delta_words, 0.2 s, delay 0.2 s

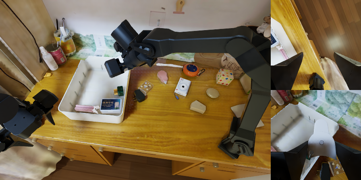R -46 419 436, -37 77 51, 85 5 53, 50. L -275 403 142, 22 97 -14, -53 0 -85, 70. Camera 566, 0 81 59, 100 0 0

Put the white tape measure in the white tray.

R left 110 down 24 away 24 tipaway 2 ccw 11 tipleft 1 close 41 L open 1
